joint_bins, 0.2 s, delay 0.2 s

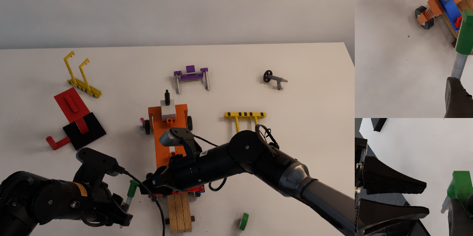R joints 37 95 -69 67 51 -29, 248 77 192, -6 83 -56, 40 -49 -77, 14. L joints -29 66 -55 -14 62 7, 212 138 187, 21 -36 -91, -49 -84 21, 23. Camera 15 26 813, 54 -2 -84, -3 -100 0

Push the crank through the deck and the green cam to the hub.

117 124 133 133 128 145 0 128 128 128 127 127 129 61
